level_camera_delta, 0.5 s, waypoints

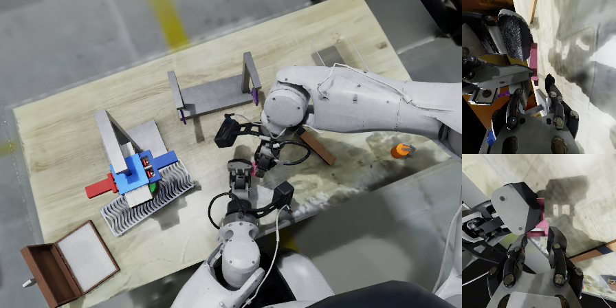R 76 826 191, -16 92 -36, 33 39 86, 40. L 21 843 196, 1 42 91, 0 91 -42, 27. Camera 908, 0 96 26, 100 0 0

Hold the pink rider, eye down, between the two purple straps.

R500500500500500500460 L501501508501500500473
